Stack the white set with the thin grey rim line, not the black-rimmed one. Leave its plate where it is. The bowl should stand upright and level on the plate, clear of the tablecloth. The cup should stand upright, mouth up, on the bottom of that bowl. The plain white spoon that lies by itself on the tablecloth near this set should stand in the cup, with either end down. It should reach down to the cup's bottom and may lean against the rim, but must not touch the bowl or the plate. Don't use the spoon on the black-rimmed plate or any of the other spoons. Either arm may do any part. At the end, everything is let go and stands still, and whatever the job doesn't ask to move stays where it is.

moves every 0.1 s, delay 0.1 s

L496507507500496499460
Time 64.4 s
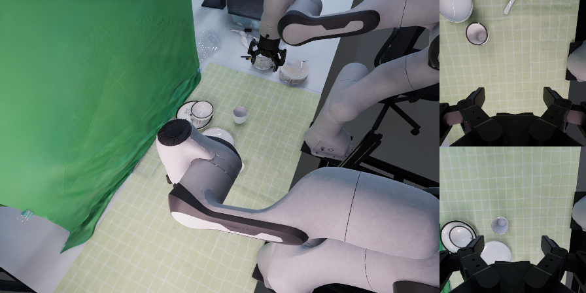C560 R544684451499600501589502455085e652604398 L480687316502600497589497455085e583605263

L492514514501491497460
L487523522501488496460
L484524524501487495460
L488518520500489496469
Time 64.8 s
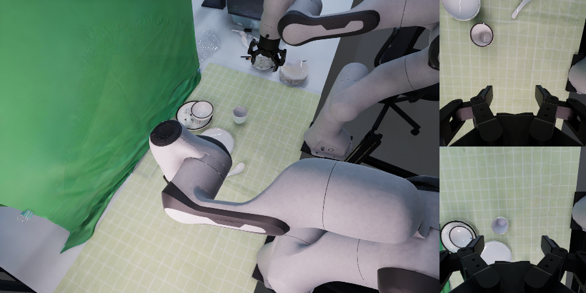C560 R544684451499600501589502455085e652604398 L476694322507600499594493467058e576602268

L489517520500489496479
L488519522501487496489
L488520521501489496500
L486521520501489496500
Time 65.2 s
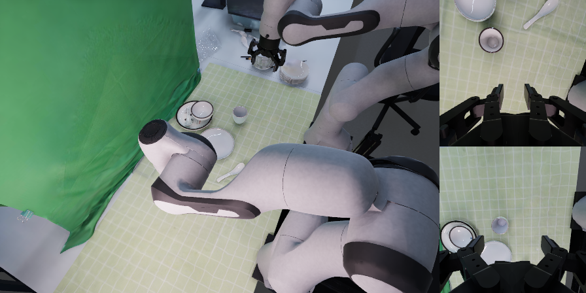C560 R544684451499600501589502455085e652604398 L472702330513599501598488484032e563598275

L486520522501487496500
L488519521501488496500
R497509499 L488522522500489496500
R494519498500502500500 L487520523501487496500
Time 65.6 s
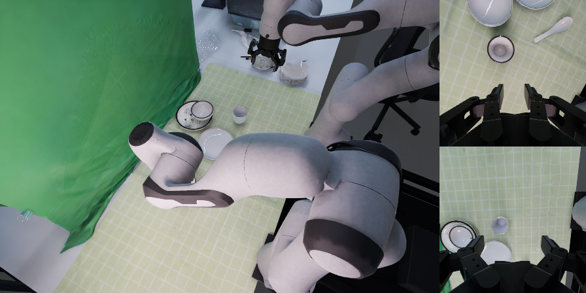C560 R544685451499600501589502455085e652604398 L467711338518598505598482501032e550597282

R492522498 L488518521501489496500
R490526497500503500500 L488519519501489496500
R488528497500504500500 L488518519501488497500
R487536496500504500500 L488520522501488496500
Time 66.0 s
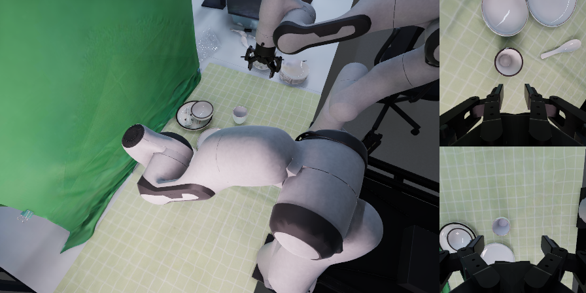C560 R541694450499600501588502452085e647602400 L462718346522597510596477518032e539599288

R487537496500503500500 L488522522500489496500
R487534496500503500500 L487520522501489496500
R487533496500504500500 L487519522501488496500
R491521498 L493512513501493497500
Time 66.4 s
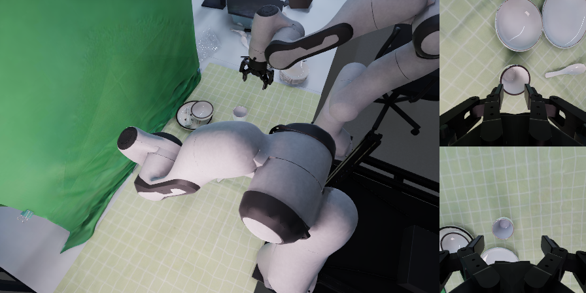C560 R537708449499600501585501447085e638599404 L457727354525596515590472534032e528602294

R492522498499502500500 L492513514500493498500
R491525497499503500500 L491514517501490497500
R487537496500504500500 L488521522501488496500
R490525497 L491517515501493497500
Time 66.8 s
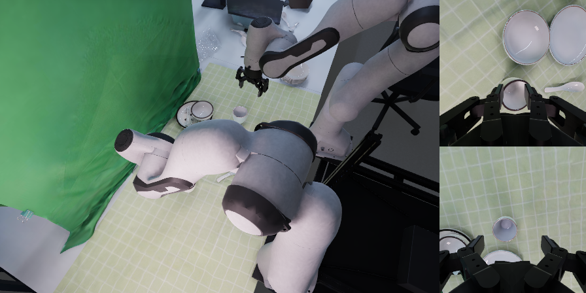C560 R533719448500600500583500444085e629597408 L454733360527595519583468545032e522605297

R491520497500502500500 L492513514501493498500
R492521498500503500500 L492511516501491497500
R489531497 L490517518501490497500
R490527498500502500500 L491517516500492497500
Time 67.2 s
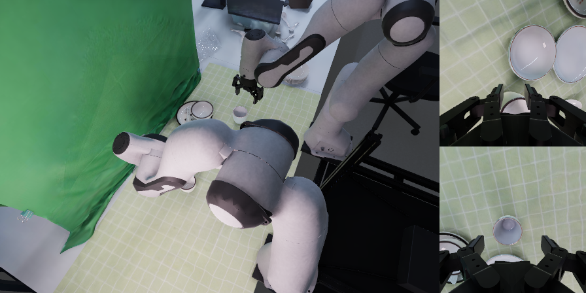C560 R530729446500600500581501441085e618596412 L450739366528593523576464554032e515609301

R492516499500502500500 L493510512500494498500
R495511499 L495506510500495498500
R496513499500502500500 L496507509501496498500
R496511499 L497508507501497499500
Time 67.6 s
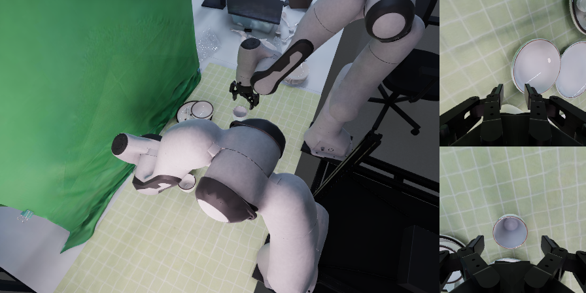C560 R527736446500600500579500439085e609596416 L448743371528592525570462561032e510613304

R496508500 L496505506501497499500
R496507500 L497504505500497499500
R497508500500501499500 L497504506
R497508500 L498505506500498499500
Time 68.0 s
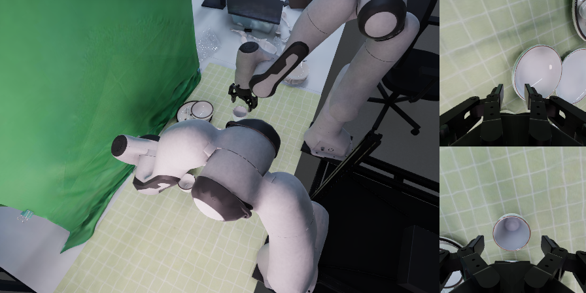C560 R526740445500600500579500438085e605597418 L447745373528592527567461563032e508615305

R497506500 L498505505500497499500
R498503500 L498503503
L499501501
hold
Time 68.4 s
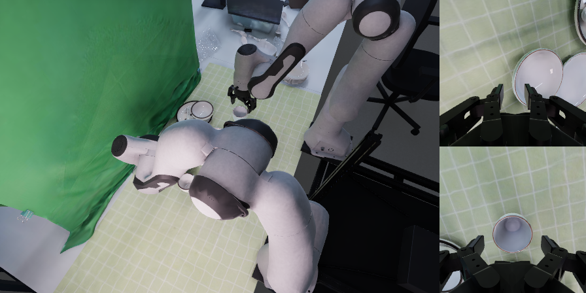C560 R525741445500600500578500438085e602597419 L446746374528592528565460565032e507616306

hold
hold
R500509500 L502508503
R500516500 L504515505
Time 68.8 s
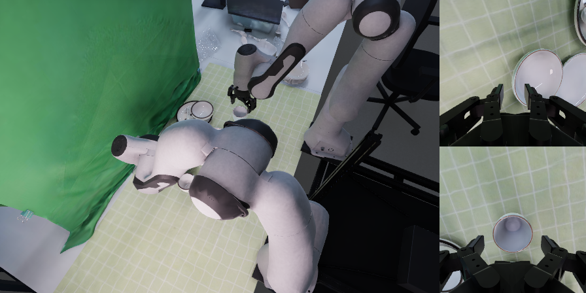C560 R525742445500600500578500438085e601598419 L446747374529592528565460565032e507616307

R499524500 L506522507
R499525500 L506523507
R499519500 L505517505
R500514501 L503513503
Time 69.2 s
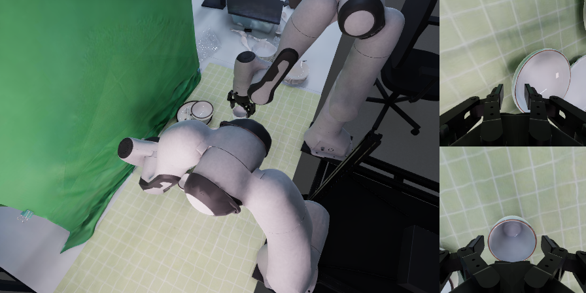C560 R525751445501600500578499438085e594600423 L449755376529592528564460565032e504619309

R500506502 L501506502
R500503501 L501503502
R499502500500501501460 L500502501501500500468
R499502500500501500460 L500502501501500500468
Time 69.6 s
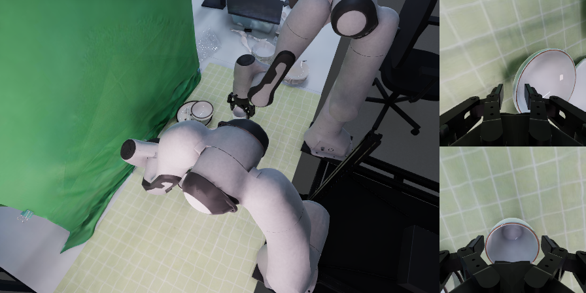C560 R525753445500600500578500438083e591601424 L449757377529592528564460565031e503621310

R500501500500500500460 L500502500500500500471
R501500500500500500460 L500501501500501500481
R500500500500500500460 L500500501500501501491
R500500500500500500460 L500500500500500500492
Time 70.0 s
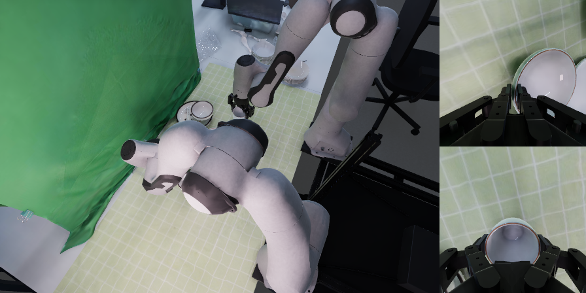C560 R525754445500600500578500437070e591601424 L449758377529592528565460565008e503621310

R500500500500500500460 L500500500500500500492
L500500500500500500492
R500489500 L500492500
R500479500 L500484500
R501467500 L500474500
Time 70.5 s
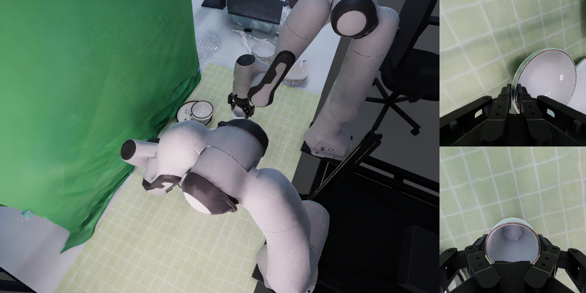C560 R525752445500600500578500437070e593600423 L449756377529592528565460565008e504620310

R502464499 L501470499
R502479498 L501483498
R501494498 L501495498
R501505499 L501503499
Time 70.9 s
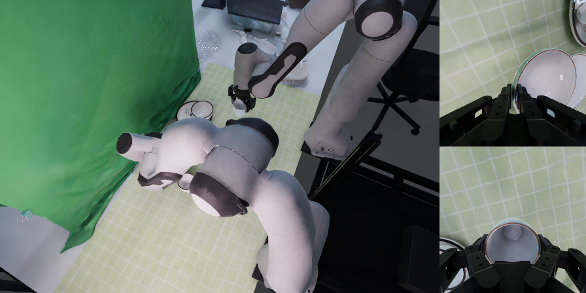C560 R525740445500600500578500437070e603597418 L449748377529591528565460565008e508616307

R500503500
L499498500
hold
hold
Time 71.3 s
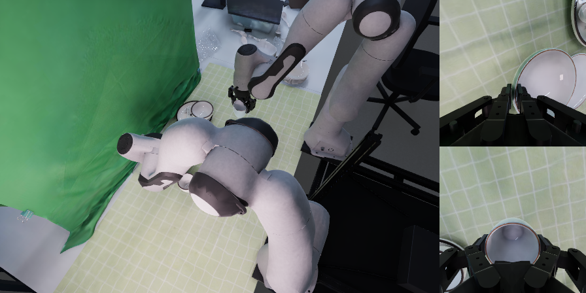C560 R525741445500600500578500437070e602597419 L449748377529592528565460565008e507616308

hold
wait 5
L509500506
L518499511
L528499518
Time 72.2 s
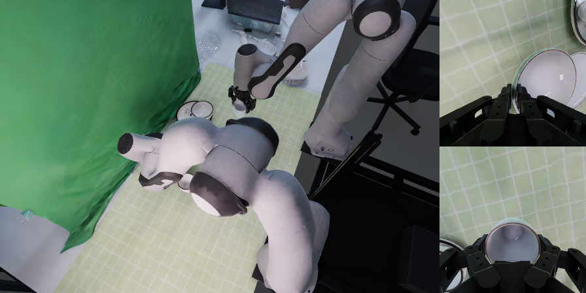C560 R525741445500600500578500437070e603597419 L451748378529592528565460564008e508616308

L530499520
L525500516
L524500516
L526499517
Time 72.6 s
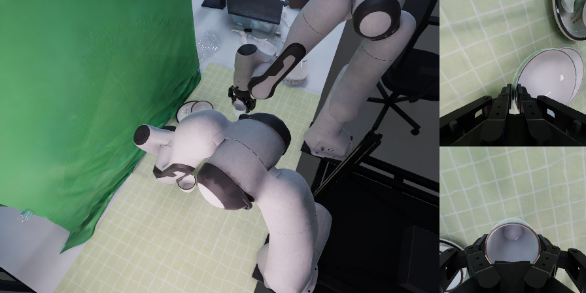C560 R525741445500600500578500437070e603597419 L463748385529592528565460564008e513614310

L529499518
L530499519
L528500518
L526500517
